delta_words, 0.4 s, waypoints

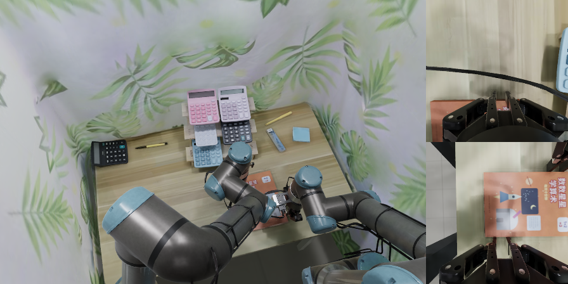R 285 1184 401, -1 100 0, -22 0 98, 25. L 84 1185 490, 0 100 1, -21 -1 98, 25. Camera 1201, 0 86 51, 100 0 0

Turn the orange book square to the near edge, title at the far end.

R right 1 up 2 near 3 cw 2 close 1 L left 2 up 2 away 3 cw 2 close 1
